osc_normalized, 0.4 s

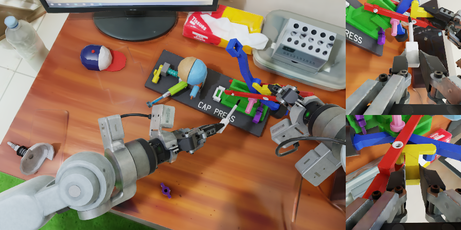R 570 -116 178, 54 43 -72, 9 82 56, 15. L 450 -26 181, 66 -64 -39, -5 -56 83, 15. Camera 240 4 842, 29 10 -95, 32 -95 0

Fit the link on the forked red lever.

[0.000, 0.000, 0.000, 0.000, 0.000, 0.000, 1.00, 0.049, -0.198, -0.091, -0.063, -0.121, 0.182, 1.00]
